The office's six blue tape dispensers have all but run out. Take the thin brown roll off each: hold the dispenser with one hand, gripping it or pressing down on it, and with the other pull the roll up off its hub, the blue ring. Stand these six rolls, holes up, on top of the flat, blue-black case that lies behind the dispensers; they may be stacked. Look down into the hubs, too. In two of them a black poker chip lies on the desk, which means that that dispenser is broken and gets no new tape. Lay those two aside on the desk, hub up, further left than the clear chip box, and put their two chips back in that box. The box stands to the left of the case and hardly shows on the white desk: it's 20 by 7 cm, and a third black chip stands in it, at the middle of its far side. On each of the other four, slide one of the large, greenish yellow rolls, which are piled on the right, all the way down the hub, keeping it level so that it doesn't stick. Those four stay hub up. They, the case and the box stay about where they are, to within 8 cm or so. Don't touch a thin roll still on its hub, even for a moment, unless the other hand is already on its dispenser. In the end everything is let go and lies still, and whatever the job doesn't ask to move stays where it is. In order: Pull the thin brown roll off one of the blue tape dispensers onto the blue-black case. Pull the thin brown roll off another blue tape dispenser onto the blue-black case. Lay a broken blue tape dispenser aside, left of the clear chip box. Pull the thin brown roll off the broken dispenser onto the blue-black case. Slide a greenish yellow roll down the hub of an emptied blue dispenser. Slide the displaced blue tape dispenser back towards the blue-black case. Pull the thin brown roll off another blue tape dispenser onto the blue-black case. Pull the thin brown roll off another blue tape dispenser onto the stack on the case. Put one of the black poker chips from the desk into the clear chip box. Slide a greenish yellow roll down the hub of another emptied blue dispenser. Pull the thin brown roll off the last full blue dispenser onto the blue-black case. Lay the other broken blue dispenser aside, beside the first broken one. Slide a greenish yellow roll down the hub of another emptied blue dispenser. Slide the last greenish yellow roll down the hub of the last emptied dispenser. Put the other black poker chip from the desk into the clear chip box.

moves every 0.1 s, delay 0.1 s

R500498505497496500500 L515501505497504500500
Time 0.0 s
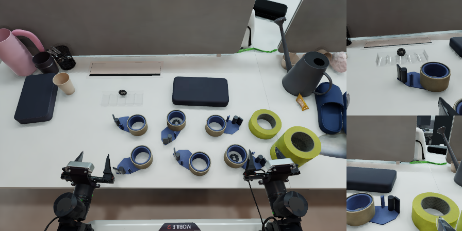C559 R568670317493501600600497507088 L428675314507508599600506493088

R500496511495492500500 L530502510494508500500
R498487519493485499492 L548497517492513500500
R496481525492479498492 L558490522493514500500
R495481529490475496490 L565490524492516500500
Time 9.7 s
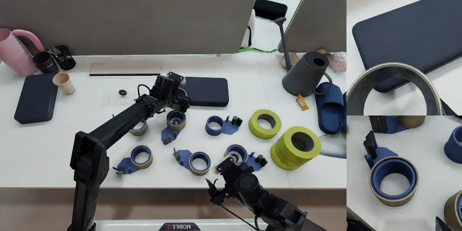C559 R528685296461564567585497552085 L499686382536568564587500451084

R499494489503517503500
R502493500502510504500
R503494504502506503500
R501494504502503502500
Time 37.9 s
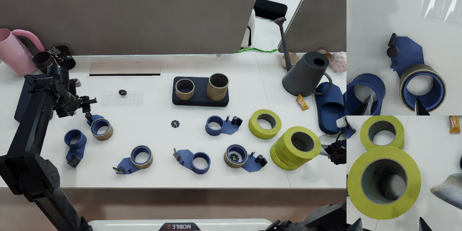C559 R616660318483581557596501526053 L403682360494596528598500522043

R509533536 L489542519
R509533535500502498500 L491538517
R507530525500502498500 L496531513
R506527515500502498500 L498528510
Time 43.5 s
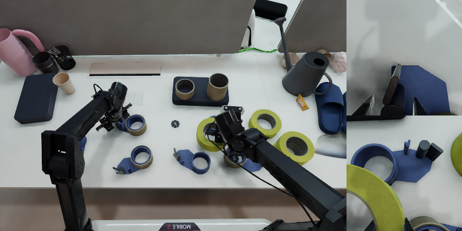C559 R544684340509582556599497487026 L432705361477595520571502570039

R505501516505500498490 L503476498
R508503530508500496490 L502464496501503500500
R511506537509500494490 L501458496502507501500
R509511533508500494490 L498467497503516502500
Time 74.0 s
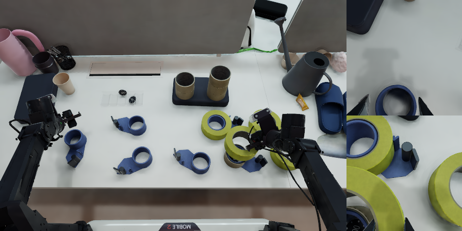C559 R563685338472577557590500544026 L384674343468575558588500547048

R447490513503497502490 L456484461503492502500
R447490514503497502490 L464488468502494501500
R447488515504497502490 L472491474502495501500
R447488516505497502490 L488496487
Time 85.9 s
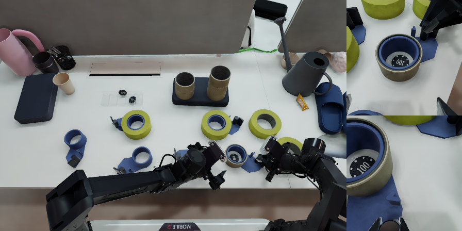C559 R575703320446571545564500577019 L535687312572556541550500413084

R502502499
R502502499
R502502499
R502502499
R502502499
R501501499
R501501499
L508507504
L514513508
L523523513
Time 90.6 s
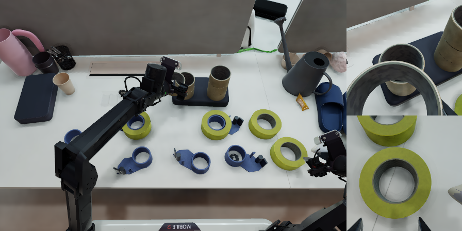C559 R614680314483580557596500529051 L496662382539556573588501452085

R507498499498504500500 L502497499
L502496499
L502496499
L502496499
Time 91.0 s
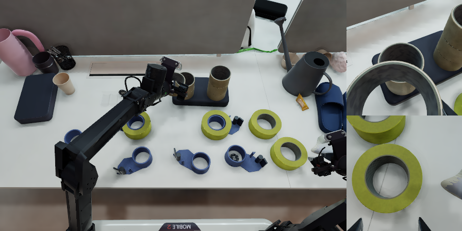C559 R615680313484581557597501526051 L496662382539556573588501452085

L501497499
L501498499
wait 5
L505501509
L510504518
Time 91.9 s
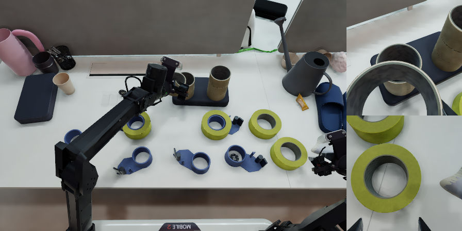C559 R616679313485581556597500525051 L497661383540556573587500452085

L517511529
L520519534
L519521533
L517520529
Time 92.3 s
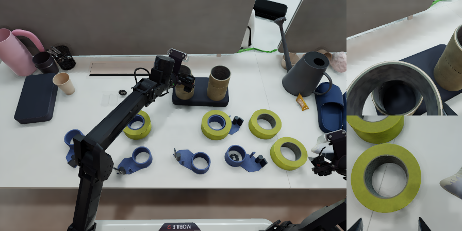C559 R616679313485581556597500525051 L505664395541554573587500452085

L510520518
L504521509
L501514504499500501514
L500506503
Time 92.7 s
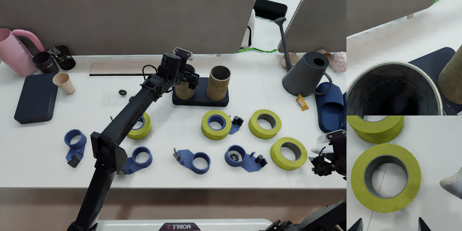C559 R616679313485581556597500525051 L508669400540556572587500452085

L499503502
L499504501
L499504501
hold
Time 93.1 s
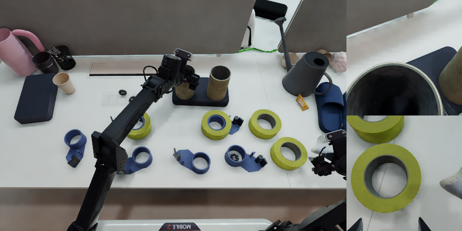C559 R616679313485581556597500525051 L508670400540556573587500452086

L494495493
L490491484
L489483469500502500500
L491479459501504500500
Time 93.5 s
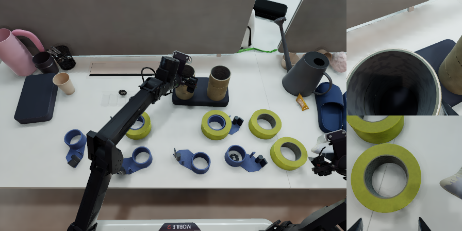C559 R616679313485581556597500525051 L504669394539558571587500451086

L502492445498508501500
L511505436496512502500
L518514432495514504500
L520514433496514504500
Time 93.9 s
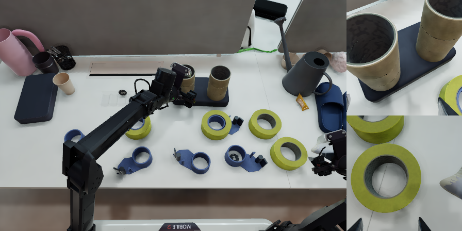C559 R616679313485581556597500525051 L506669371546563563581499441086

L523512435496513504500
L526513437496513504500
L528515437496513505500
L529517438496513506500
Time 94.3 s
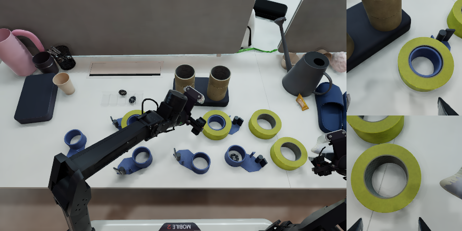C559 R616679313485581556597500525051 L517673346553568551569499428086

L532517440496512506500
L534517442496512507500
L535517448496511507500
L534519454496510507500
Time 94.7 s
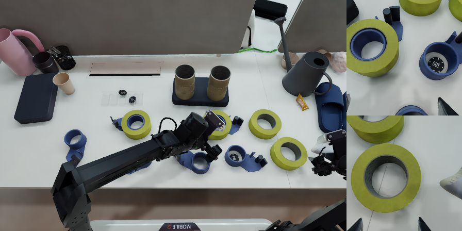C559 R616679313485581556597500525051 L531677324557573538555500417086

L525516466497507506500
L517512476498504505500
L507508490499501503500
L501506498
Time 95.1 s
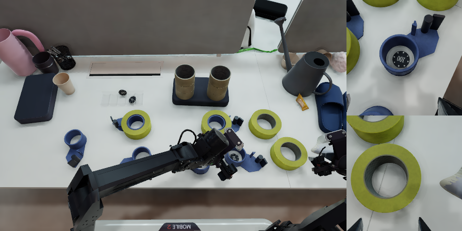C559 R616679313485581556597500525051 L540680314557576531548500412086

L499505501
L498505501
L498505500
L498505500
L499505500
L499503500
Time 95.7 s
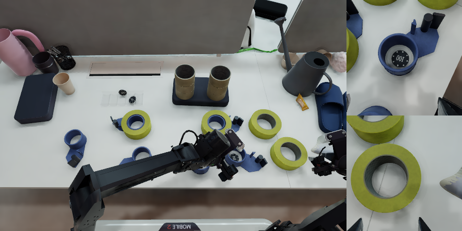C559 R616679313485581556597500525051 L539682314555577531549500413086

hold
hold
hold
L505509503
L510518505
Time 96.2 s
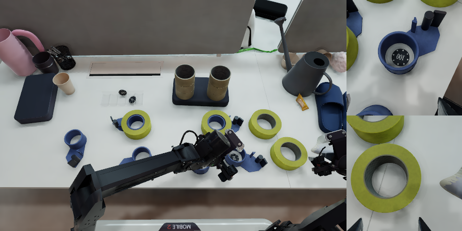C559 R616679313485581556597500525051 L540682315555577531549500413086

L517530509
L521535512
L523536513
L523535514
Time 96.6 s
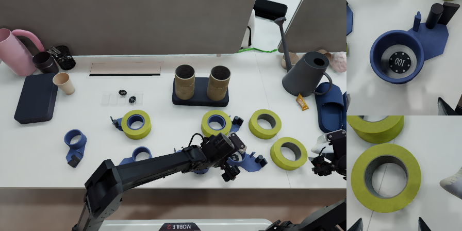C559 R616679313485581556597500525051 L546697318554579531549500413086

L524528514
L524521514
R501507508 L522509511
R503514515 L519502509
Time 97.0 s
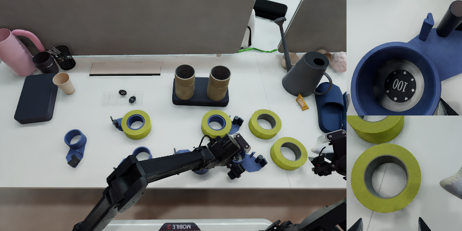C559 R616680314485581556597501525051 L554706323554578532550500413086

R506523527 L510500504500501500474
R508529534 L503501501499501500474
R508532536 L500502499499501501485
R509532535 L500502499500501500487
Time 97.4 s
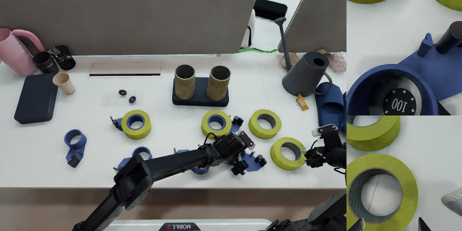C559 R617690325483582555596502526051 L557706325555577532550500413074

R506529525 L499502499500501500487
R504526516 L499502499500501500487
R502521508 L499490498
R501519506 L499478498
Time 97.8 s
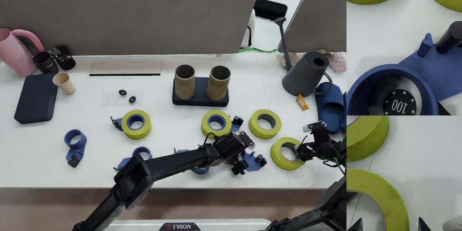C559 R618701332484582556597501526051 L557706325555577532550500413074

R501511504501500499460 L499464499
R501504502501500499460 L502452500
R501500501501500499473 L501445501501499497490
R500501500500500499484 L497447500
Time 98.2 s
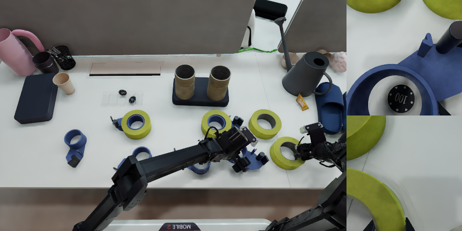C559 R618703333485581556597501526027 L556693325554578531549500413074

R500500500500500499484 L472460499501494499490
R500500500501500499484 L449471499501489499490
R500491500 L436480503501484498490
R500482500 L435483507502483496490
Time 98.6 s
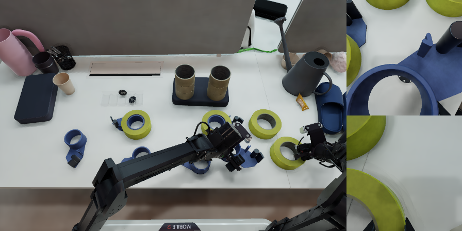C559 R618703333485582556597500525027 L540684322549580534557500418074

R499469500500499500490 L433485507503482496490
R497459503502497501490 L433485506503483497490
R490456501503495501490 L435485505503483497490
R482458498503494502490 L434487505502483497490
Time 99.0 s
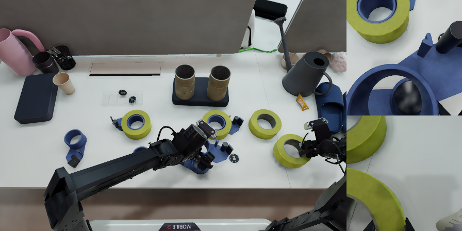C559 R618693332486583554596498527027 L512681322541579545573501432074

R465468493502492503490 L432490505502483497490
R452476490503491503490 L432492504502483497490
R444486487503491503490 L431493503502483498490
R444492487502492503490 L430495503502484499490
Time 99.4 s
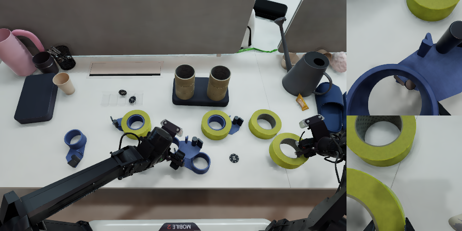C559 R604685327481583553593498536027 L486679322532578553586500448074

R446494488502493503490 L430496502502484499490
R447495488502493503490 L431497502501484499490
R448495487502494503490 L432497501501485499490
R448495487502494502490 L431498501501486500490
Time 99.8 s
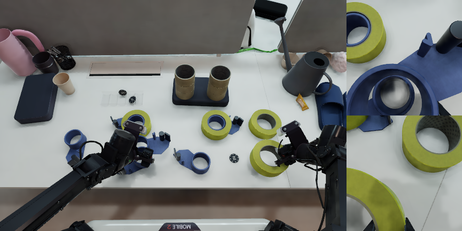C559 R584684321475583551589499545027 L458678322520578560595500469074

R448495488502494502490 L431499500501486500490
R449495488502495502490 L432499500501486500490
R449495489502495503490 L433499500501487500490
R450495489502495503490 L433499500501488500490
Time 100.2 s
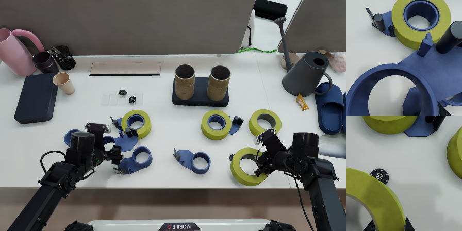C559 R564684314471583548584498554027 L430678321506577563600500491074

R449496490502495503490 L433499500501488500490
R449496490502496502490 L433498501501488500490
R454495492502497502490 L442497502501490500490
R459494494502498503490 L450495503502492500490
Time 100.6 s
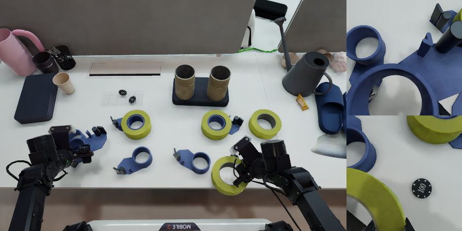C559 R545685307467584544579498562027 L403679320493579562599500511074

R469494498503499503490 L465495504503495500490
R476495500503500503490 L474495505503497501490
R486494503503501503490 L488494506
R493493505503501503490 L496494506
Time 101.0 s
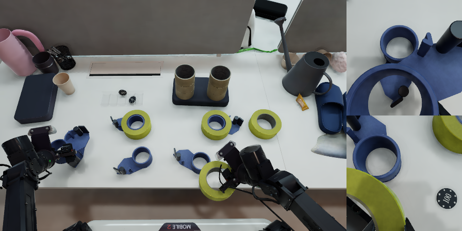C559 R537686304466584543577498564027 L393679319489579561598500518074

R496493506503501503490 L500495505
R496493506503500503490 L500495505
R495493506503500503490 L500495505
R495493506503500503490 L500495505
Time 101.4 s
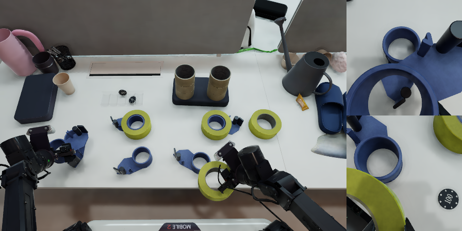C559 R537686305466583544578498563027 L393679320490578562599500517074

R496494504502500502490 L500496504
R497496502 L500497502
R498497501
R498497501
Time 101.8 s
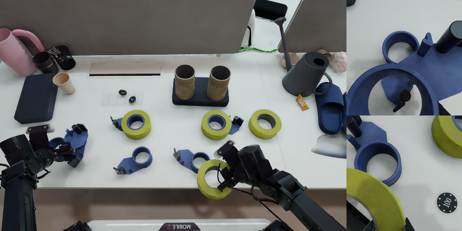C559 R537685306465582545578498563027 L393677321490577563599500516074

R499498501
hold
hold
hold
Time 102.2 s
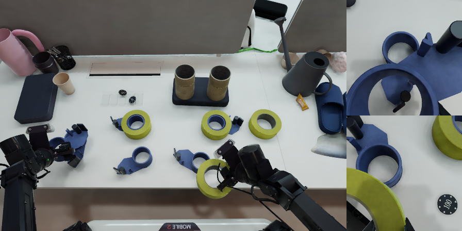C559 R536684306465582546578498563027 L393677321490577563599500516074

R496500508502500501490 L487501500500496500490
R492501516504500502490 L475502500500492500490
R486501530508500503490 L457504500500487500490
R482501539511500504490 L446504500500484500490
R485506535511500504490 L440506500500482501490
